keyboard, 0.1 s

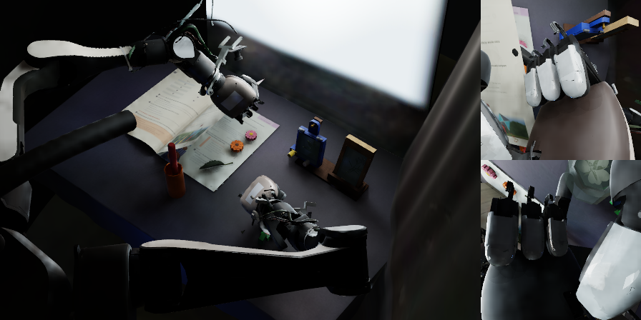R 84 1096 674, 1 100 -2, 48 -3 -88, 45, tips 21 103 76, 23 33 83, 9 71 10, 26 66 -2, 39 65 -17. L -7 969 978, -13 88 46, 77 38 -51, 27, tips 37 -90 76, 35 -33 80, 25 -66 19, 40 -65 2, 52 -63 -12. Camera 1119, 0 79 62, 100 0 0

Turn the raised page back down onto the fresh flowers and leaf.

R> a1 r1 w1 x45 L> d6 f11 s6 i2 e1 j2 x2
